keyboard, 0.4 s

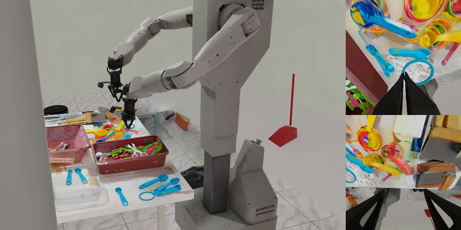R -335 693 2196, 0 100 0, -37 0 93, 89. L -243 784 1957, -10 99 2, 12 0 99, 4. Base. Head 9 54. Camera 884, 0 34 94, 100 0 0

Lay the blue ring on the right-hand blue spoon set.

L> f16 s4 l2 x4
